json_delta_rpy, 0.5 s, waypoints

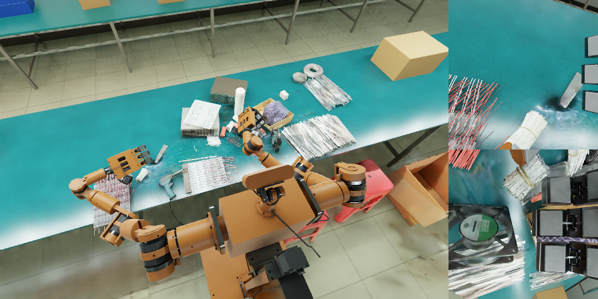R 633 -262 95, -36 -56 -75, -43 81 -40, 25, tips -134 -55 129, -130 -91 124, -99 -111 122, -78 -137 109. L 550 530 135, 38 39 -84, 87 -45 19, 96, tips -132 48 138, -189 155 122, -164 185 119, -136 209 108. Camera -209 223 1281, 53 -17 -83, -30 -95 1

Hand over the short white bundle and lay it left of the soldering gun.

{"right": {"position": {"x": -4.0, "y": 11.4, "z": 17.0}, "rotation": {"roll": 1.5, "pitch": 1.4, "yaw": 3.0}, "grip": 0.14, "thumb": {"thumb_x": -3.7, "thumb_y": 0.1, "thumb_z": -1.1}, "index": {"index_x": 1.1, "index_y": 1.7, "index_z": -3.6}, "middle": {"middle_x": 8.2, "middle_y": 7.9, "middle_z": -4.7}, "ring": {"ring_x": 8.1, "ring_y": 8.4, "ring_z": -4.6}}, "left": {"position": {"x": -9.4, "y": -27.5, "z": 7.9}, "rotation": {"roll": 3.3, "pitch": -4.3, "yaw": -3.9}, "grip": 0.67, "thumb": {"thumb_x": -0.3, "thumb_y": 2.3, "thumb_z": -1.5}, "index": {"index_x": 15.5, "index_y": -13.1, "index_z": 5.5}, "middle": {"middle_x": 15.4, "middle_y": -13.7, "middle_z": 6.8}, "ring": {"ring_x": 14.8, "ring_y": -14.2, "ring_z": 6.8}}}
